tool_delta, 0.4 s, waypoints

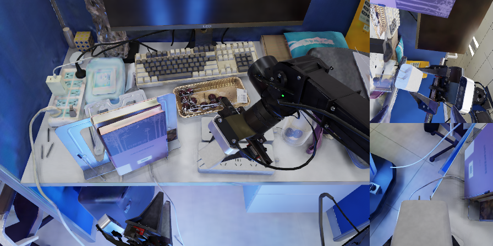R 70 531 296, -64 75 -19, -49 -20 85, 48. L -47 527 176, 34 -7 94, -17 -99 -2, 53. Camera 718, -1 82 57, 100 1 0

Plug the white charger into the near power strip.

R477497500512474473455 L500500500500500500501
